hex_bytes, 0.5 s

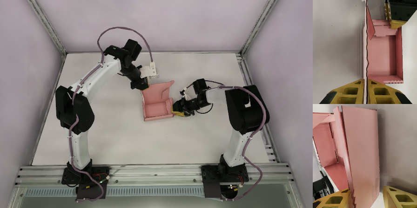R 93 826 416, -79 61 -5, 61 79 3, 30. L -45 683 479, 49 87 2, 14 -6 -99, 1. Camera 852, 0 87 49, 100 0 0

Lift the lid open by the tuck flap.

80079477D8007FF7F5AAB801757818800800800FFF
